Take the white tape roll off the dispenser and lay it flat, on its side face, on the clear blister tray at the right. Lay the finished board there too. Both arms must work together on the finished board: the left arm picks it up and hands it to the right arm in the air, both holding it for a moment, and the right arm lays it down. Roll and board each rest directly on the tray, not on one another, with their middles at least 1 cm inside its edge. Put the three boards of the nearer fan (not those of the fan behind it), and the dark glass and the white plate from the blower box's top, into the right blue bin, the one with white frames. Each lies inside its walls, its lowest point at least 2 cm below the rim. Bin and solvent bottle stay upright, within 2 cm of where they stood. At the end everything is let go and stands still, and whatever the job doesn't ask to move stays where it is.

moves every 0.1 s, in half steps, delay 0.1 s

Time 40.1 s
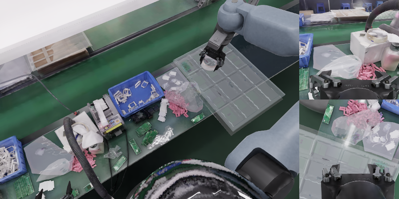C564 R567684381500600500420500560071e620584312 L406702259480556581597498525104e491671141

R437442432500472500510
R435442431500472500514e482438479
R435440436500470500509e469420477
R466464461501482498506
R491492486
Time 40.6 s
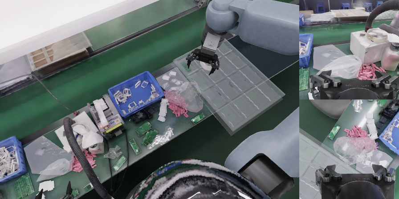C564 R552670365500600500408500539089e618573308 L406702259480556581597498525104e491671141

hold
hold
hold
R497502505504498497500e492494502
R485514515509488491500e471476512
R468528521518474483500e438454526
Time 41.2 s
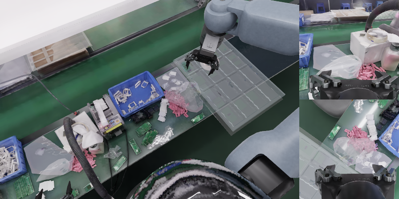C564 R551670366502600502407501536090e614570308 L406702259480556581597498525104e491671141

R444546520523458478500e405442538
R415568502522440476500e373444550
R386596471515424476500e345456560
R363624422503412481500e326478563
R361646366489404487500e316502560
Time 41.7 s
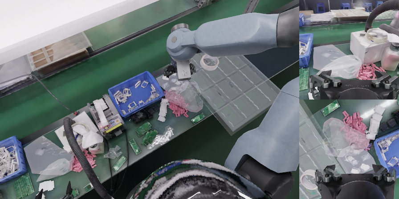C564 R529686367511596526402515487090e586559319 L406702259480556581597498525104e491671141

R376654311475404491500e319524550
R409644276465410493500e334542538
R444620270462422495500e359550527
R476586303465442497500e392546515
R495546375479466498500e437530507
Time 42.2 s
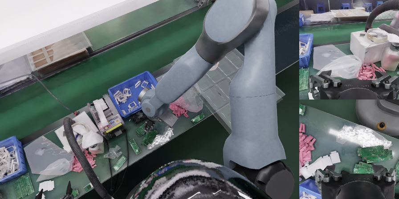C564 R503720319500600507441505419090e546565329 L406702259480556581597498525104e491671141

R500516450491488500500e476514503
R498502487
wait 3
R499504502
R501508503
R501512503e520528522
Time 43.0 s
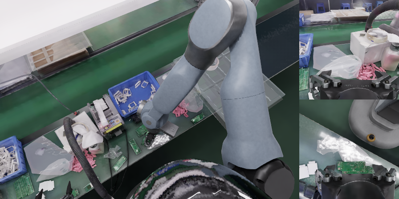C564 R503724309500600500449500414090e540569330 L406702259480556581597498525104e491671141

R501512503e527532526
R498510499
R497508501
R497508501
R496510503e517524516
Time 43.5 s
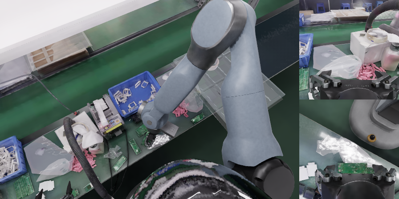C564 R503727309500600500449500414090e543573333 L406702259480556581597498525104e491671141

R498510504e520528518
R497510501
R497508501
R499508502
R499508502
